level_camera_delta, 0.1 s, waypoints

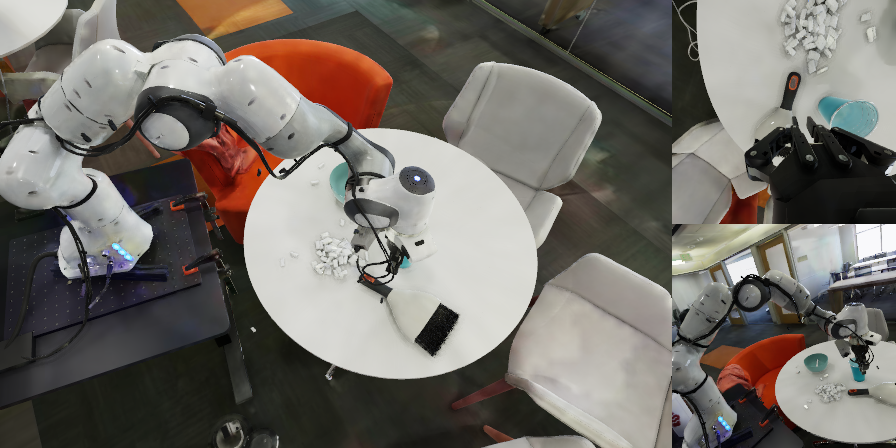R 166 922 495, 0 100 0, 38 0 93, 22. Camera 1062, 1 83 56, 100 -2 0

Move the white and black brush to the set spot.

R482520487500527500499
